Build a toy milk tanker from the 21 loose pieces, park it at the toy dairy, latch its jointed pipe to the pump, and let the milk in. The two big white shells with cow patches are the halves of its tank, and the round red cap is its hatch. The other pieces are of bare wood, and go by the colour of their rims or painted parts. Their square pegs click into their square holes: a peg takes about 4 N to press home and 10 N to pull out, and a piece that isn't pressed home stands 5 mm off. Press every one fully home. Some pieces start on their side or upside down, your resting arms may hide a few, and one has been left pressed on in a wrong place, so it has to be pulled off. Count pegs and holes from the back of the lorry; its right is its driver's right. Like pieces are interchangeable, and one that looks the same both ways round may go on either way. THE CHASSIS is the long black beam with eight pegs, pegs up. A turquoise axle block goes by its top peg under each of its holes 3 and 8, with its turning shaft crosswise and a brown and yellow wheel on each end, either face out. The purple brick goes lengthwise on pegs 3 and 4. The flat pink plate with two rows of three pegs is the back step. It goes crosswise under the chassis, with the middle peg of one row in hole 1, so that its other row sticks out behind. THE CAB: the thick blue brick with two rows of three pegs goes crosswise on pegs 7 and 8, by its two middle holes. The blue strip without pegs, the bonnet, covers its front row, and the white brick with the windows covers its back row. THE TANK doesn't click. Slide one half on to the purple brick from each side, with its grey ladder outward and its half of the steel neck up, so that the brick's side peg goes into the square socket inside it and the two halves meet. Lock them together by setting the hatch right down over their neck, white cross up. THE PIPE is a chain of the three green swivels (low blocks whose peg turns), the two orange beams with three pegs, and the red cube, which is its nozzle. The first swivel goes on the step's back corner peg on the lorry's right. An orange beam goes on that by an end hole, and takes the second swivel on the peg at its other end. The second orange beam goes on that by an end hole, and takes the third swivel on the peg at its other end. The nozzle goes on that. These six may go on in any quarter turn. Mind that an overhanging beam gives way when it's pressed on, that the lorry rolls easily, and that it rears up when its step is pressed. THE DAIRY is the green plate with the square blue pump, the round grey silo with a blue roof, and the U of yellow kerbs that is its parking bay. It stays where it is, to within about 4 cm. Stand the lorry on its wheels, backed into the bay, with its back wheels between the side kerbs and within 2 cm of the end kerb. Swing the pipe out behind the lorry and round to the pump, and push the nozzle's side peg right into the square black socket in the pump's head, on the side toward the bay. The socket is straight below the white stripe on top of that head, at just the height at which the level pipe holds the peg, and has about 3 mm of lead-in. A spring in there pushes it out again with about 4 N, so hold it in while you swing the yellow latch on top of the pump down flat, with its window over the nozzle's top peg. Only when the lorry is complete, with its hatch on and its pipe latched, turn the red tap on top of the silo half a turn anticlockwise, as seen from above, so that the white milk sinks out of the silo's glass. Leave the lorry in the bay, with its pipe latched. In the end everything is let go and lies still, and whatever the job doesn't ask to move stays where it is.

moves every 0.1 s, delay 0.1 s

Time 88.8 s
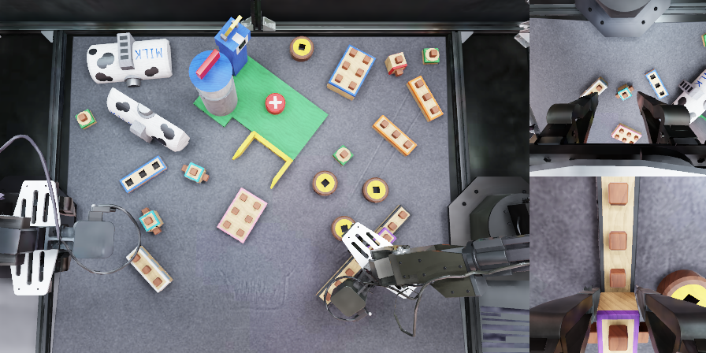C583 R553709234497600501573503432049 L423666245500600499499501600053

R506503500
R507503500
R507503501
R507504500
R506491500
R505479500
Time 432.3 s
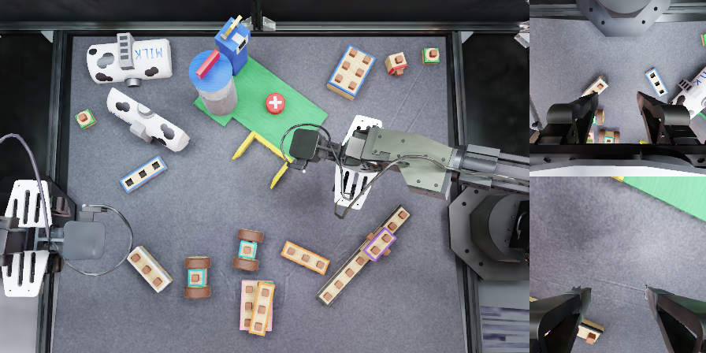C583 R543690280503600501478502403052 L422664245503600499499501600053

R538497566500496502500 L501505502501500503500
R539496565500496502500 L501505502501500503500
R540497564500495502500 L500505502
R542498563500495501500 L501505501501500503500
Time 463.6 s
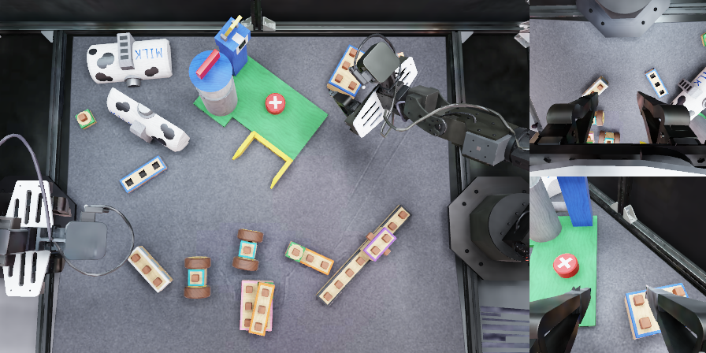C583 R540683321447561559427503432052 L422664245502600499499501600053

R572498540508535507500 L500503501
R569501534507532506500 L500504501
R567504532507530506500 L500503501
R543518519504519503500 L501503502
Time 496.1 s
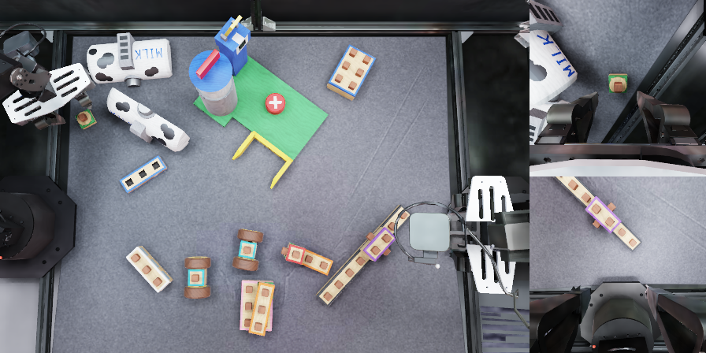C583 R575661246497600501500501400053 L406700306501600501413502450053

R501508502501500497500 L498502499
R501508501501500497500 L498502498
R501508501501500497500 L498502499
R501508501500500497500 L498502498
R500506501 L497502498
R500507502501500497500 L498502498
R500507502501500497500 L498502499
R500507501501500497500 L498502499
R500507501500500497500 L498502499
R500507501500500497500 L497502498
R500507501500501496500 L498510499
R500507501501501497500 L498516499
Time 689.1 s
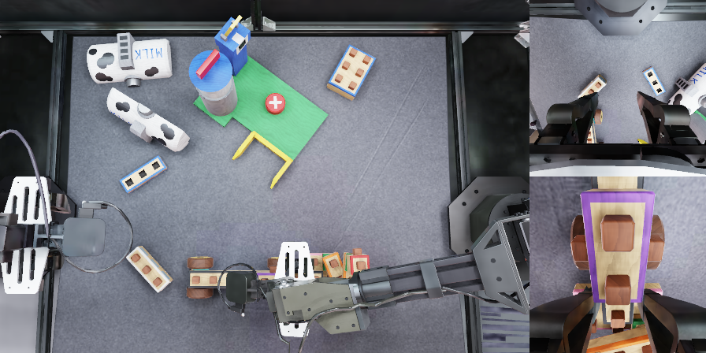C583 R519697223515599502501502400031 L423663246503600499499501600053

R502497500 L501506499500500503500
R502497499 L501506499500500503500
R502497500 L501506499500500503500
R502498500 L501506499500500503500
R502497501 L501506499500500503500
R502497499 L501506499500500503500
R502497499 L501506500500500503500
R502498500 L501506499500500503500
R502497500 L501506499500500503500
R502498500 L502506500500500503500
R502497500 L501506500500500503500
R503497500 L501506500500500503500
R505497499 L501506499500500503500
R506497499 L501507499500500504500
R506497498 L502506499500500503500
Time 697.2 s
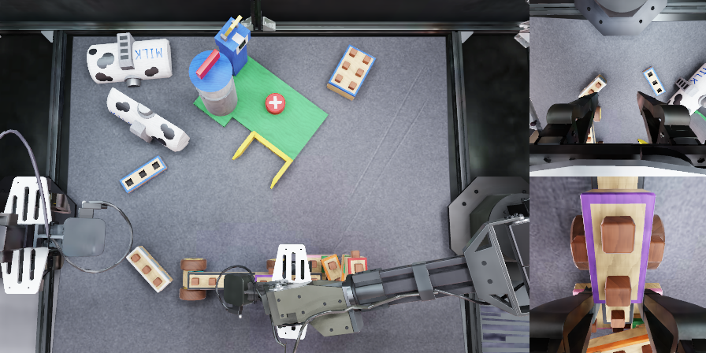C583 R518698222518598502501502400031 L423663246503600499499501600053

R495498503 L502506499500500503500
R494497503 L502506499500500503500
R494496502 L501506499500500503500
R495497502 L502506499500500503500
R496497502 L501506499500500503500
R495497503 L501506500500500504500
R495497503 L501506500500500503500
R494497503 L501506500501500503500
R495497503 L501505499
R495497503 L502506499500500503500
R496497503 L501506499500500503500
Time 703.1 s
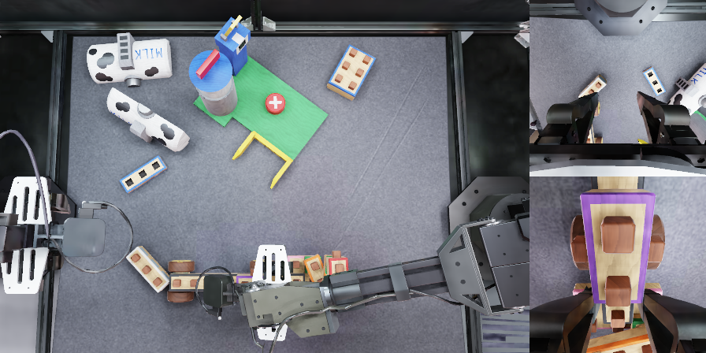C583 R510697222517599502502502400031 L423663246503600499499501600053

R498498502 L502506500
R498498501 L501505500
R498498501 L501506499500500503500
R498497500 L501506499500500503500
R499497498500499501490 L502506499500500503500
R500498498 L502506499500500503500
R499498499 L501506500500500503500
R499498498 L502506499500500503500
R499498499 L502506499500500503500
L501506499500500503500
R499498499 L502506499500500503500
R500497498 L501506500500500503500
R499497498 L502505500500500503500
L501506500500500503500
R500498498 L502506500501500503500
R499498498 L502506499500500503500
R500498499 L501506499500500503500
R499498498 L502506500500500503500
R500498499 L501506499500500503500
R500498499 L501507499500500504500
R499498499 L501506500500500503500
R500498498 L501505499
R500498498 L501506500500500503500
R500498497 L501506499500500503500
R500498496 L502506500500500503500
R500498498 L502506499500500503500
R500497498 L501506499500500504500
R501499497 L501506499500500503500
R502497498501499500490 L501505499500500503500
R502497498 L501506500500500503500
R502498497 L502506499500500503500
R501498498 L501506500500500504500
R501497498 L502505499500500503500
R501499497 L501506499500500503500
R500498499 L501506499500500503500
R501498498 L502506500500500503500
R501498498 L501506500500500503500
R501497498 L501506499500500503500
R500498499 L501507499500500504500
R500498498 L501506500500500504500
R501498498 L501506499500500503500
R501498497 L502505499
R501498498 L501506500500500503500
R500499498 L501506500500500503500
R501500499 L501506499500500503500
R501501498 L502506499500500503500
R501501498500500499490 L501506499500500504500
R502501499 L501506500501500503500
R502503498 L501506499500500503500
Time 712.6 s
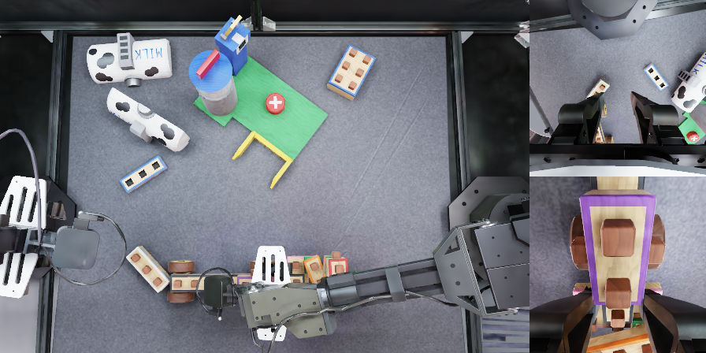C583 R510699221518598502502502400031 L422660245502600500528500596018

R502502501 L498514489502555503482
R502502501 L501517489502555504500
L504517489502555503500
R502502501 L510518488502555503500
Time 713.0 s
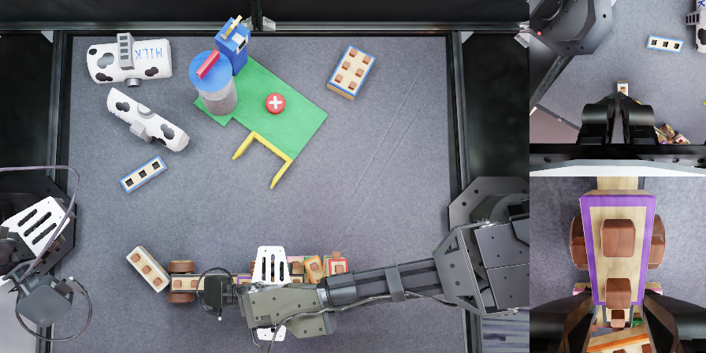C583 R510699221518598502502502400031 L421662242503600500584497553000

R502501501 L514519486502555504500
R502501501 L521519484502555504500
R502501501 L526519483502555504500
R502501501 L532519481502555504500
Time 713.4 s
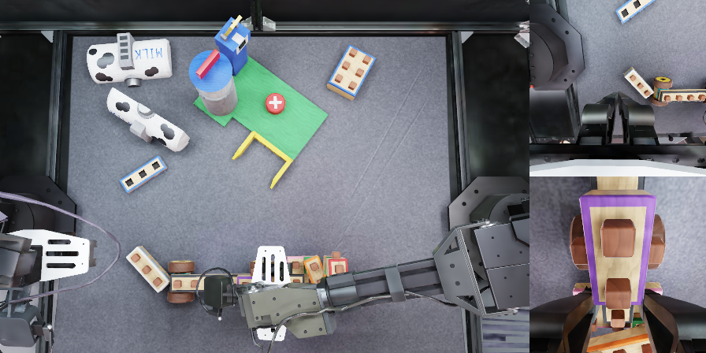C583 R510699221518598502502502400031 L427667238502600501599498484000

R502501501 L537517478502554503500
R502501501 L543516475502554502500
R502501501 L547516474501555502500
R502501501 L550517472501555502500
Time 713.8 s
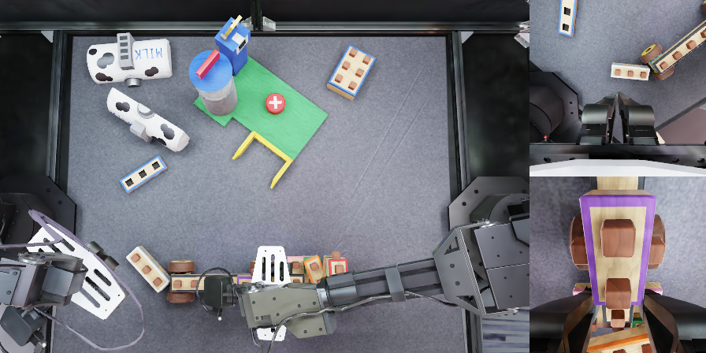C583 R510699221518598502502502400031 L441672232501600502564500423000

L552518471502554502500
R502501501 L544525474501545502500
L536532478501535502500
L521533486501520502500
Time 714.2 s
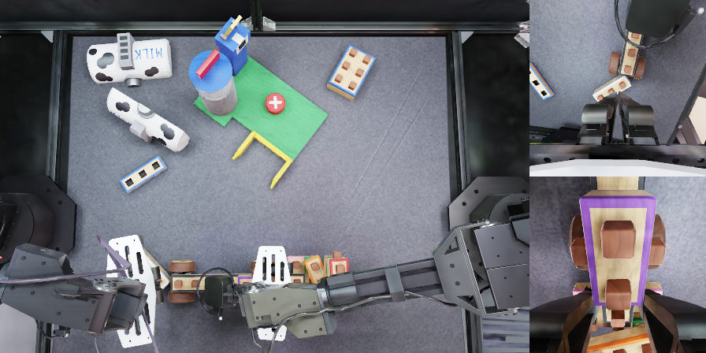C583 R510699221519598502502502400031 L458679225502600501510501401000

L510531491500509502500
L503521495500503502500
L498515497
R499499502 L496511499501501503500
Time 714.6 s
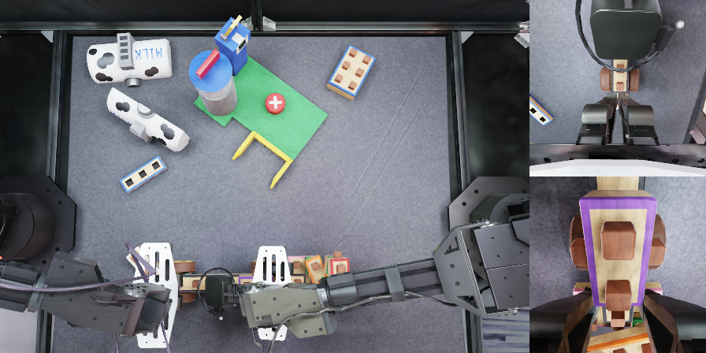C583 R510699221519598502502502400031 L461684223503600501503501400000

L495510499501501503500
L495509499500501503500
R499499501 L495509498501501503500
L495509498500501503500
L495509499501501503500
L495508498500501503500
L495508499500500503500
L495508499501501503500
L495509499501501503500
L495508499501501503500
L495508498
L495508499
L495509498500500503500
L495508499500500503500
L493515499
L490522499501501503500
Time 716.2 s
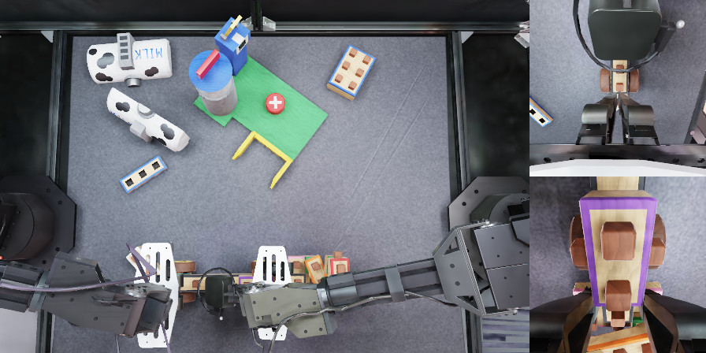C583 R510699221519598503502502400031 L461685223503600501503501400000

L490524499501501503500
L491524499
L492523498500500503500
L493523498500500503500
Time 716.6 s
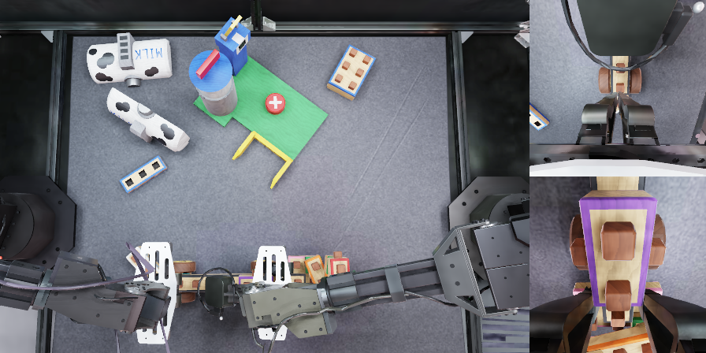C583 R510699221519598503502502400031 L460690223504600501502501400000

L494522498501500503500
L494522499501500504500
L494521498501500504500
L493523499501500504500
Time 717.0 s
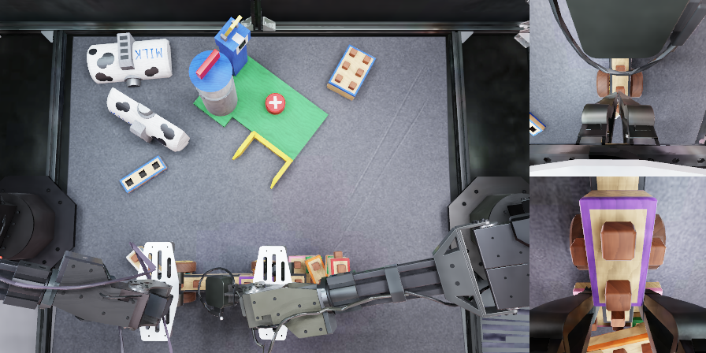C583 R511699221520598503502502400031 L460693223504600501502501400000

L493520499500500504500
L493517500501500504500
L493517499501500504500
L493516499501500504500
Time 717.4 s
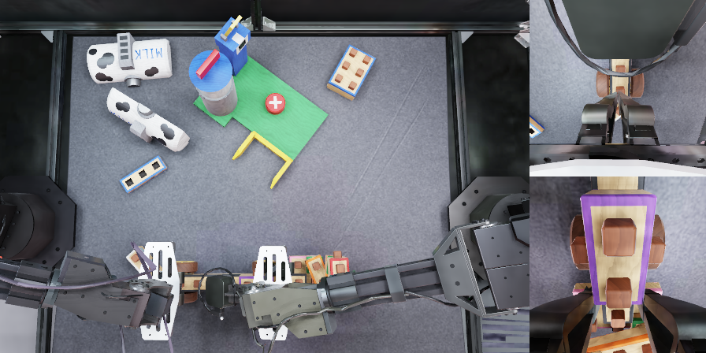C583 R511699221520598503502502400031 L460694223505600501502501400000

L493517499501500504500
L493517499500500504500
L494510499501500504500
L495503499501500504500
L494499498501500505500
L496495498501500504500
R502500501 L498497498
R502499501 L498500497
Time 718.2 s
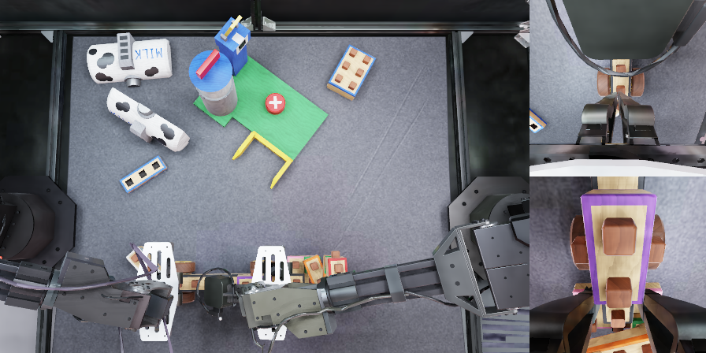C583 R510699221518598503502502400031 L459692223501600502502502400000

R503500501 L499502498
R503500500 L499502498
R503500501 L498502497
R503500501 L498502497
R502499501 L499502497
R502500500 L499502497
R502499501 L500501498
R503501501 L499502498
R503500500 L499502498
R502500501 L499502497
R502500501 L500502497
R503499500 L499502498
R501499500 L499502498
L499502497
L500501497
R502499500 L499503497
L499503497
L499503498
L498503498
R507499501 L496497498500500501518
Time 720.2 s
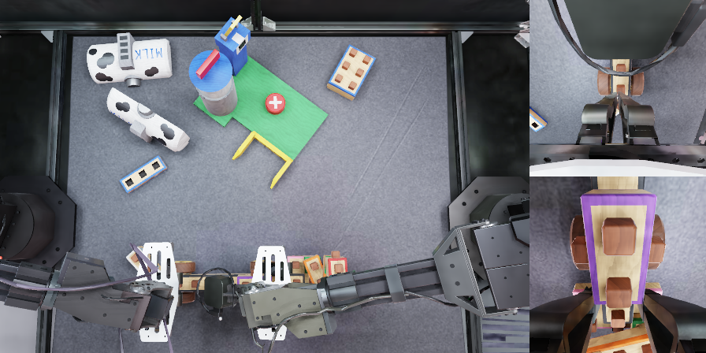C583 R510699221518598503502502400031 L459692223501600502502502400000

R514499500 L495489497500500501518
R512499501 L496489498499500500514
R510499500 L496489498500501500524
R510499500 L496490498500500501522
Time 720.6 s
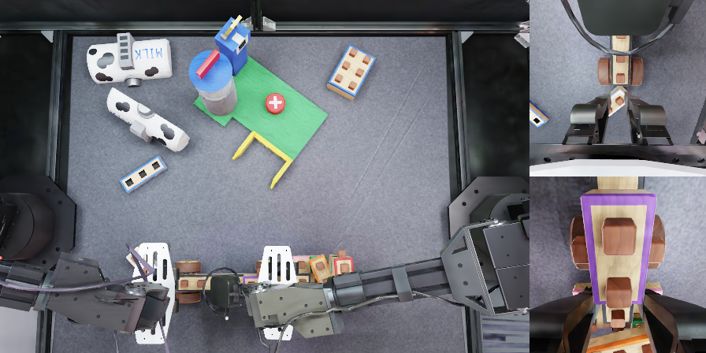C583 R513699221519598502502502400031 L458689223501600502502502400027

R510498500 L497489498500500501513
R509498500 L497490498
R506499500 L498493498
R507498500 L498494498500501500515
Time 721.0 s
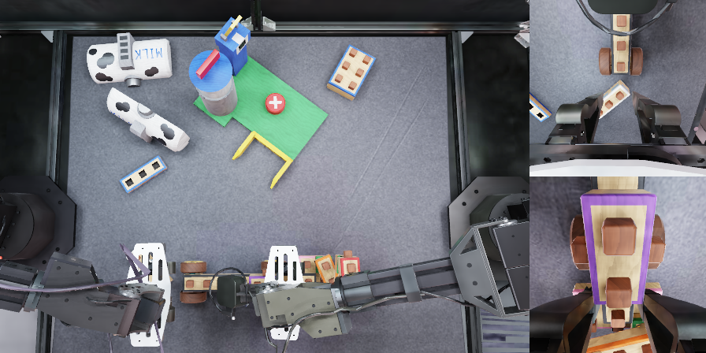C583 R516699221519598503502502400031 L457686223500600502502502400039

R508497500 L498493497499500500515
R509498500 L498492497499501500509
R508497500 L498493499
R504497500 L498496498
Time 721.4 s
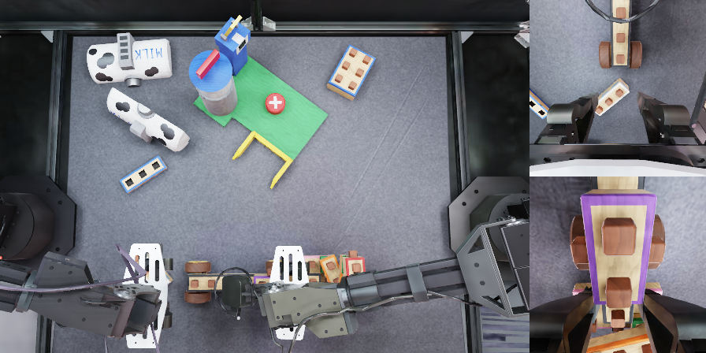C583 R518699221519598503502502400031 L457683223501600501502501400053

R503497500 L500498498
R502497500 L500500498
R501498500 L499501498
R500497500 L499500498
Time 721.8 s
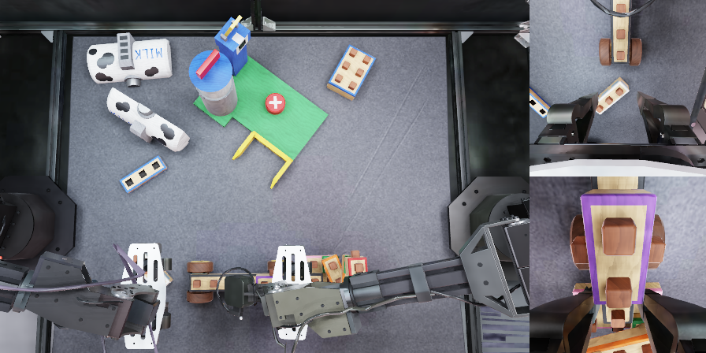C583 R519699221519598503502502400031 L457683223501600501502501400053

R500497500 L499500498
R501498500 L499501498
R501498500 L500500498
R501497499
R500497499
R501497500 L499501498
R500498500 L499500498
R501497500 L500501498
R501497499
R500497501
R501497500
R500497500500501501520
R501497500500500500520
R501498500500500500517
R500497500
R500498500
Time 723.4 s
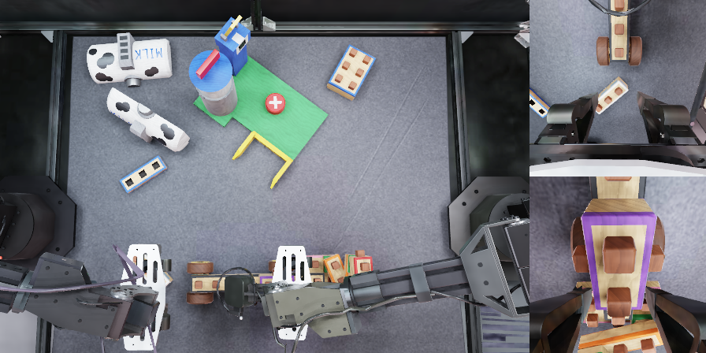C583 R519699221520598502502502400050 L456683223501600501502501400053

R500498499
R500497499
R500498501
R500498500
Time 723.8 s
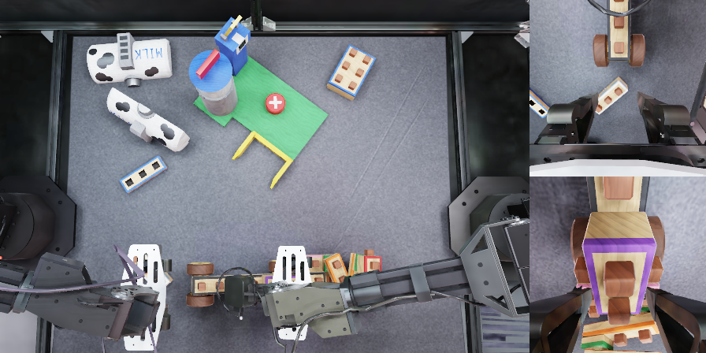C583 R519699221520598502502502400050 L456683223501600501502501400053

hold
R500498500
R501498500
R501497499
hold
R501498500
R500498500
R500498500
R500498501
R501498500
R500496500
R501498500
R500498500
R500498500
R500497500
R500498500
R501498500
R500497500
R500497499
R500497500
hold
R500498500
R500497499
R499485500 L500488501
R500474500 L500476500
R499458500 L497465503500492500500
R497448500 L494459506500483499500
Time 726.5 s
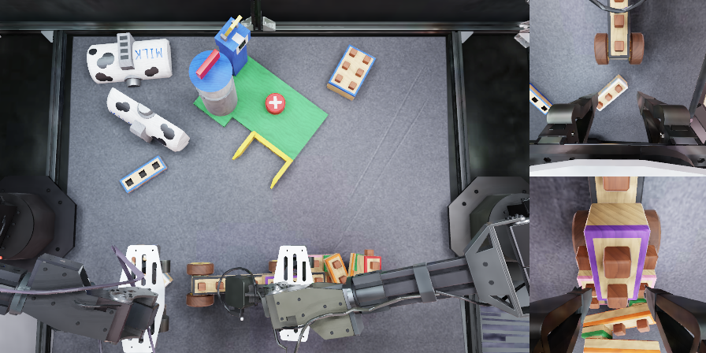C583 R520693222521598503502502400050 L456677223499600501504501400053

R499448509500506502500 L487470511499466499500
R499453519501511503500 L483481516499452499500
R501469542502523504500 L479489519499445499500
R502483564503534504500 L476495520499444500500
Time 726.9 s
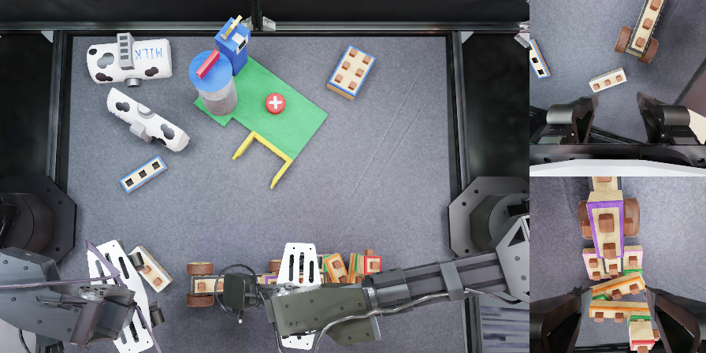C583 R520678226519598501490503401050 L451669226500600501555501417053

R506494577504539503500 L475496520499444501500
R509499577504540503500 L474497520498445501500
R512499574504539503500 L475498520498444501500
R514499574504538503500 L475498519499444500500
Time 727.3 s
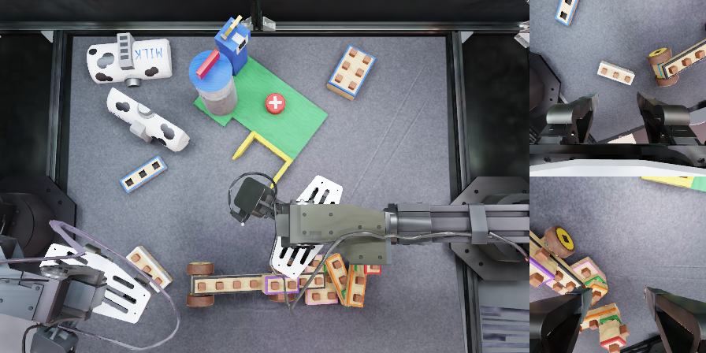C583 R522676253515599498444506417050 L443667232500600501597500475053

R516500574504538503500 L475499518499444500500
R517500574504538503500 L475499517499444501500
R519501573503538502500 L475500518498444501500
R521501573504539502500 L475500518499444501500
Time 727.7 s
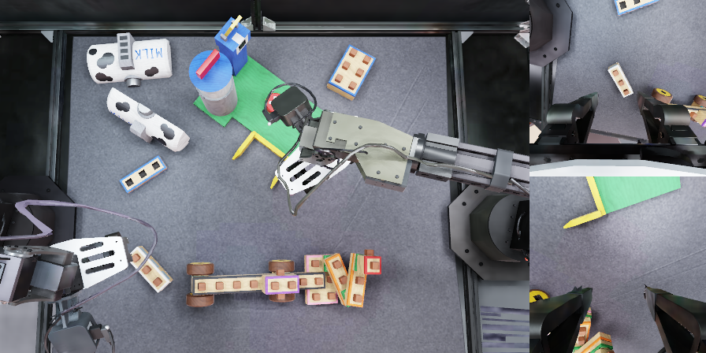C583 R527676279510599496412507452050 L434665237500600501589500546053

R524501573504539502500 L475500518499443500500
R525501572504538502500 L475501516499443501500
R526502572504538502500 L476502516499445501500
R526503573504538502500 L476502516499446501500
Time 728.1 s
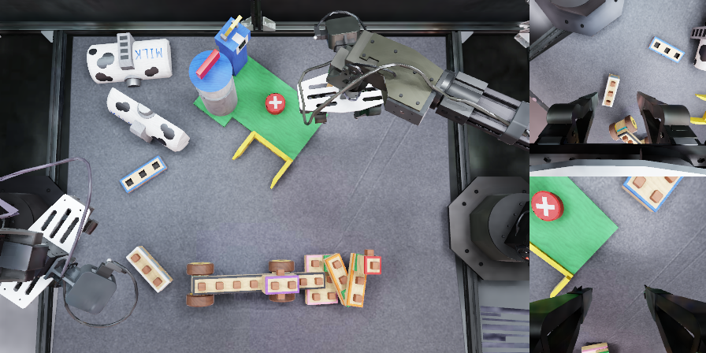C583 R535675304505600497400505498050 L427664242501600500535500594053

R527503572504539502500 L482510512499462501500
R529505571503539502500 L489518508500477501500
R521520554503528502500 L495516504500490501500
R514538536502517501500 L498509502500496501500
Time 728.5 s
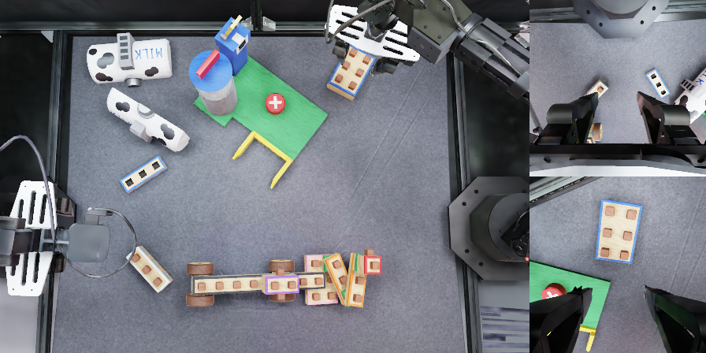C583 R545677327501600500409501542050 L422667245501600499501501600053

R506545517501508500500 L499505502
R504545507500503499500 L500504501
R505539504 L501503502
R506533502 L500503502
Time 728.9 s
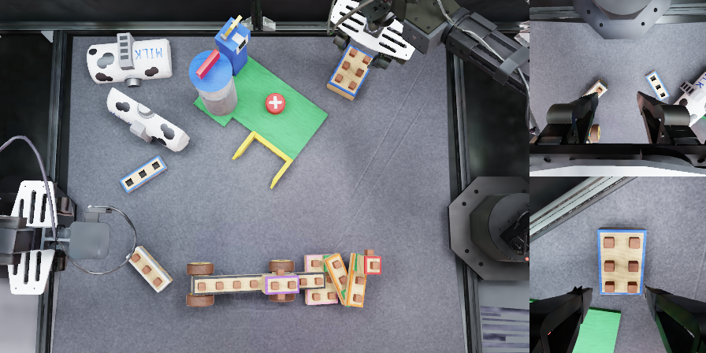C583 R545691331500600501412500547050 L422667245501600499500501600053

R506521502 L500503502
R505513501 L500503501
R504508501 L500503501
R505507501 L499504502
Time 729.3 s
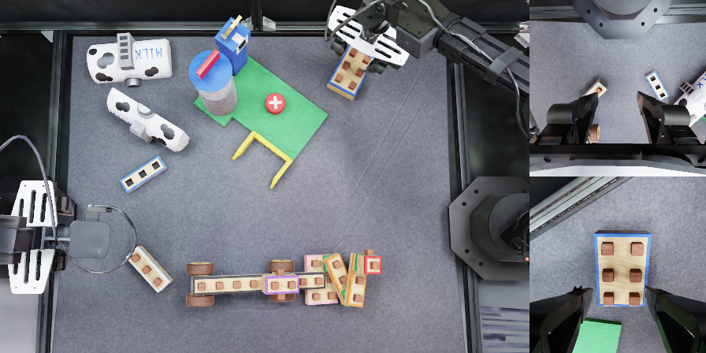C583 R545694331500600501412500547050 L422667245501600499500501600053

R505506502 L500504501
R505507501 L500503501
R505507500 L500504501
R504506501 L500504501
R505505502 L500504501
R505506501 L500503501
R504505501 L500503501
R505506501 L500503501
R505506501 L499503501
R504505501 L500504501
R504506501 L500504501
R504506501 L501503501
R504505500 L499504501
R504505502 L500504501
R506510503 L500504502
R508514504 L500503501
R508513503 L500504501
R507513502 L500503501
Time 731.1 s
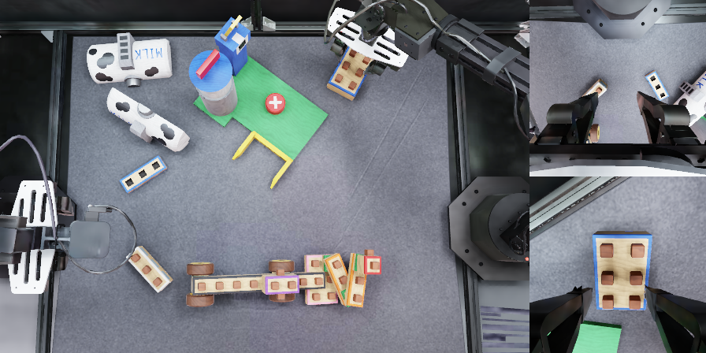C583 R545696331500600501412500547050 L422667245501600499500501600053

R507514502 L500503501
R508516502 L500503501
R507513502 L500504501
R507512502 L500503501
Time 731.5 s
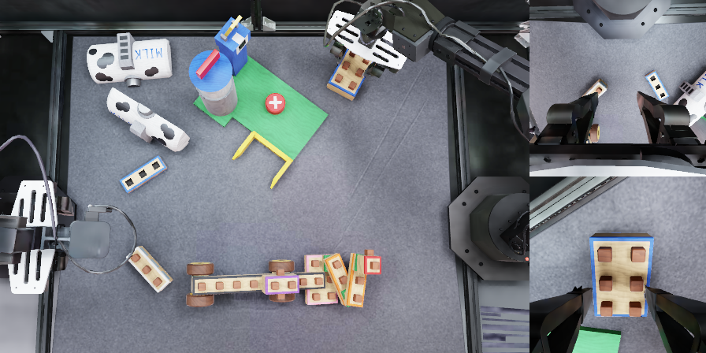C583 R545699331500600501412500547050 L422668245501600499500501600053

R507513502 L500503501
R507514502 L500503501
R506512503 L500504501
R506513502 L500503502
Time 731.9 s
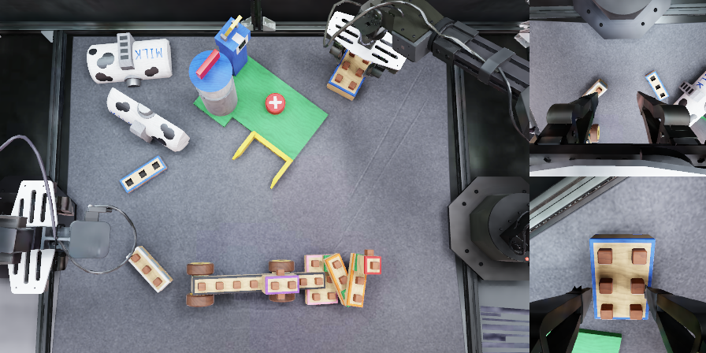C583 R545700331500600501412499547051 L422668245501600499500501600053

R507514502 L500503501
R507513502 L500503501
R507513503 L500503501
R507512503 L500503501
R507513502 L500503501
R507513501 L500503501
R507513502 L500504501
R507513502 L500504501
R507513502 L500503501
R507513501 L500503501
R507513502 L500503501
R507513501 L500504501
R508516501 L500503501
R508520501 L500503501
R509520501 L500503502
R508519502 L500503501
R509519501 L500503501
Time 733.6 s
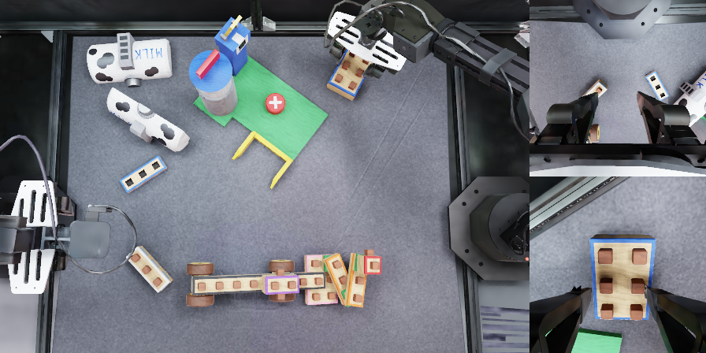C583 R545700331499600502412499548051 L422668245501600499500501600053

R509519502 L500503501
R509518502 L500503501
R507512501 L500503501
R508512502 L500503501
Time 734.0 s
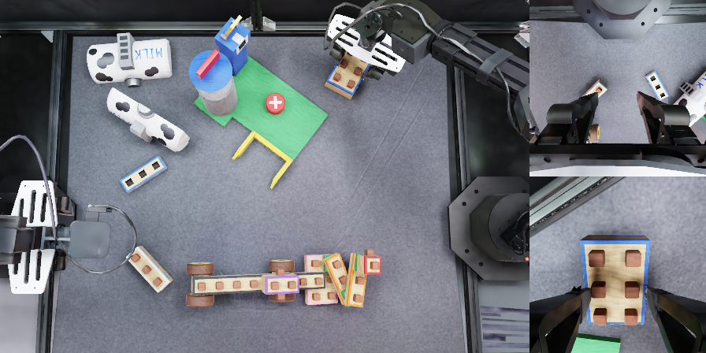C583 R545702331500600501412499548051 L422668245501600499500501600053

R508512502 L500503501
R508512502 L500503501
R507512502 L500503501
R508512502 L500503501
R508511502 L500503502
R507512502 L500504501
R508513501 L500503501
R507512502 L500504501
R508512502 L500503501
R508512502 L500503501
R508512502 L500503501
R507512501 L500503502
R508512501 L499503501
R507512502 L500504501
R507511502 L500503501
R507511502 L500504501
R508512501 L500504501
R508512502 L500504501
R507512501 L500503501
R507512502 L500503501
R507512502499501499460 L500503502
R507513501499501498460 L500503501
R507511502499501499460 L500504502
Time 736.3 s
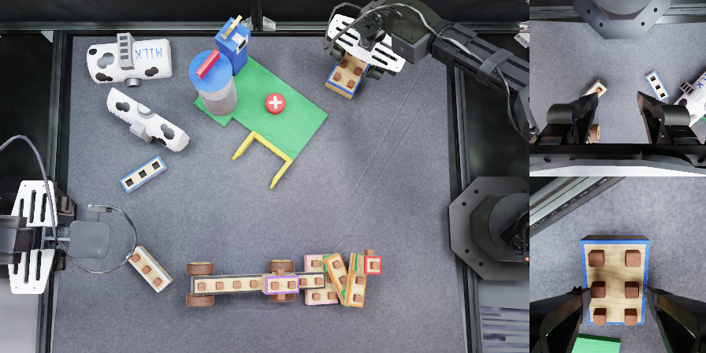C583 R545702331500600501412499548051 L422668245501600499500501600053

R507512502499501498460 L500503501
R507511502499501498460 L500503502
R507512502 L500503501
R508512502 L500503501
R507512501 L500504501
R508513501 L500503501
R508513502 L500504502
R508513501 L500504501
R508512502 L500503501
R507512502 L500503501
R508511503 L500504501
R508513502 L500504501
R507512502 L500504501
R507511501 L501503502
R507512501 L500503501
R507512502 L500503501
R507512502 L501503501
R508512502 L500504501
R508508502 L499504501
R507503503 L500503501
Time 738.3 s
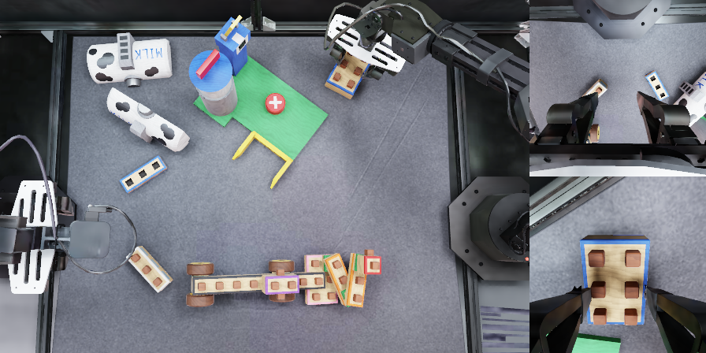C583 R545702331500600501412499548051 L422668245501600499500501600053

R508504501 L500503501
R507503502499501499460 L500503501
R508504503499501499460 L500503501
R508505501499501498460 L500504501
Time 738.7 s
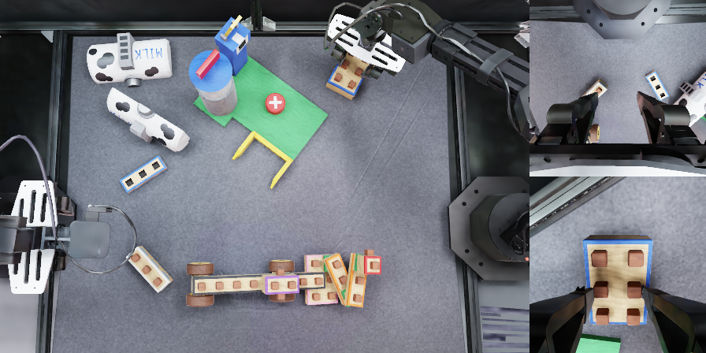C583 R545702331500600501412499548045 L422668245501600499500501600053

R508503502 L499504501
R507504501 L500504501
R507504502 L500503501
R507504501 L500503501
R507504502 L500503501
R506504502 L500503501
R507504502 L500504501
R507504502 L500504501
R507504502 L500503502
R507504502 L499504501
R507504502 L500503501
R507504502 L501503501
R507504502 L501503501
R507491502 L500503501
R507479502 L500504501
R506462504 L500503501
R503447507 L500503501
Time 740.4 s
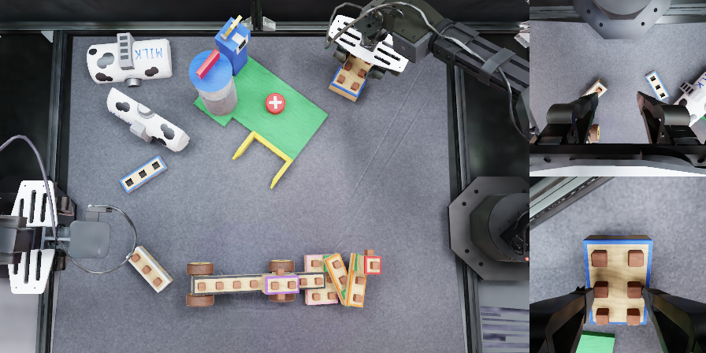C583 R547697330502600499412503547045 L422668245501600499500501600053

R497440503502499501490 L501503501
R494441497502498501490 L500503501
R478456480502492501490 L500503501
R461471463502485501490 L501503502
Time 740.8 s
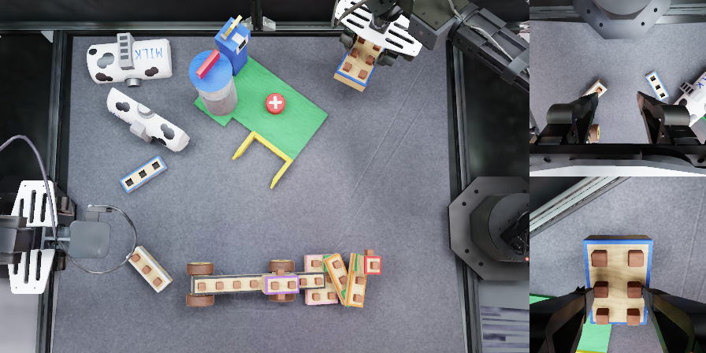C583 R545680327502600499411502545045 L422668245501600499500501600053

R451486450502481501490 L500503501
R449492446501481501490 L500503501
R451494445501482501490 L500504501
R454495446502482501490 L500503501
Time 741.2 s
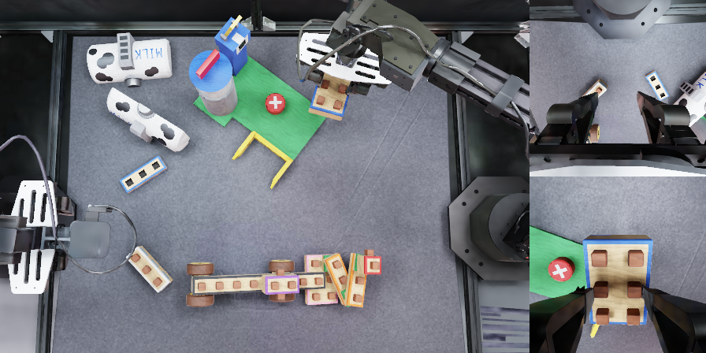C583 R527677307501600499403501522045 L422668245501600499500501600053

R455498445502482501490 L500503501
R455500443501482500490 L500504502
R457501442501482500490 L499504501
R458500442500482500490 L500503501
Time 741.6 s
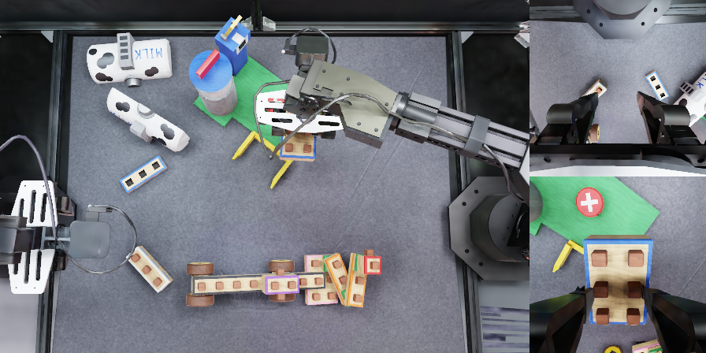C583 R512676286500600500400500499045 L422668245501600499500501600053

R459502438500482500490 L500503501
R460501437501482500490 L500503501
R461503438501482501490 L500503502
R462505439501482501490 L500503501
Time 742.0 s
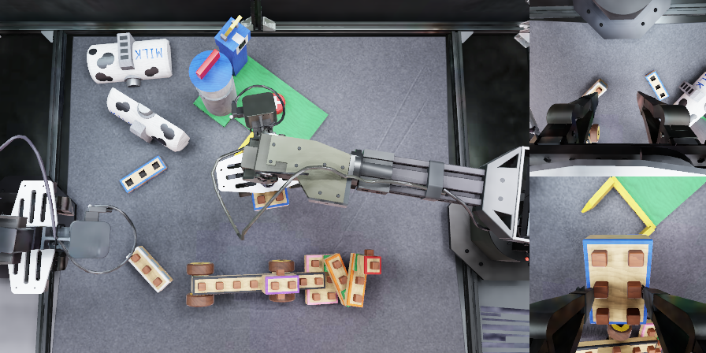C583 R499676265500600500402500480045 L422668245501600499500501600053

R474523458501488501490 L500504501
R485541476501493501490 L500503501
R492547494501497501490 L500504501
R498548502 L500503501
